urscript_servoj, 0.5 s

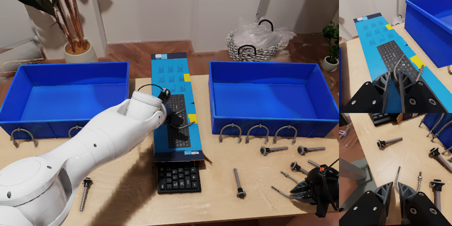R joints -82 -24 68 -78 16 9 65, 385 -370 30, 21 48 -85, 91 -41 0, 15. L joints 25 -80 -9 -46 -79 34 13, 656 -5 63, 59 -28 -76, -43 -90 -1, 14. Camera 81 -5 796, 62 0 -78, 0 -100 0
servoj([-1.4252, -0.4154, 1.1949, -1.3695, 0.2737, 0.1625, 1.1304]) # right
rq_move(208) # right
servoj([0.4413, -1.3977, -0.1529, -0.8015, -1.3770, 0.5977, 0.2251]) # left
rq_move(212) # left

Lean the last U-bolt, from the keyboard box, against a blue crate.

servoj([-1.4090, -0.4527, 1.1735, -1.3390, 0.2438, 0.1458, 1.1162]) # right
rq_move(211) # right
servoj([0.4475, -1.4533, -0.1318, -0.6915, -1.3540, 0.5635, 0.1679]) # left
rq_move(213) # left
